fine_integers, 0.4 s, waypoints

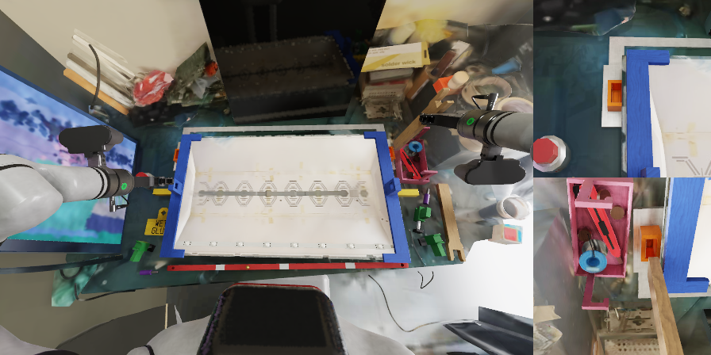R 496 -382 249, 66 -1 -76, 1 100 0, 14. L 339 327 203, 34 0 -94, 0 -100 0, 53. Camera 146 -4 750, 35 6 -94, 2 -100 -6
49642,-38245,24854,96,24266,-58,1390,33935,32698,20297,30907,-42,5468,5284

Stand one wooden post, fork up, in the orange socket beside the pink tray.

49438,-38049,21454,117,24302,-1,0,33906,32645,20263,30913,-71,5424,5252
